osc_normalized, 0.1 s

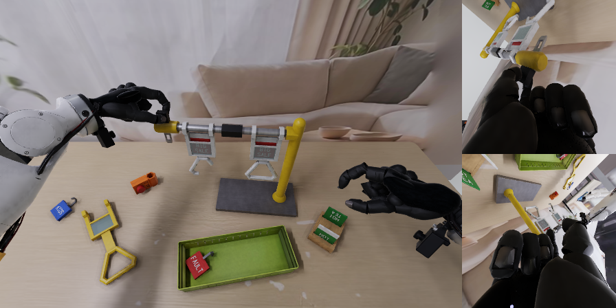R 395 -232 270, -1 97 -26, -100 -1 0, 25, tips -12 -133 201, 8 -165 202, -4 -123 119, -5 -129 104, 21 -117 96. L 585 150 325, -9 -94 -34, 100 -9 0, 12, tips -10 148 200, 9 160 187, -4 127 108, 4 136 94, 15 128 80. Camera 162 -9 622, 70 1 -72, 0 -100 -1

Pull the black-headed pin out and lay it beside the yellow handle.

[0.000, 0.000, 0.000, 0.000, 0.000, 0.000, 0.45, 0.000, 0.000, 0.000, 0.000, 0.000, 0.000, 0.000, 0.000, 0.000, 0.000, 0.000, 0.000, 0.000, 0.000, 0.000, 0.000, 0.000, 0.017, 0.000, 0.000, 0.000, 1.00, 0.000, 0.000, 0.000, 0.000, 0.000, 0.000, 0.000, 0.000, 0.000, 0.000, 0.000, 0.000, 0.000, 0.000, 0.000]
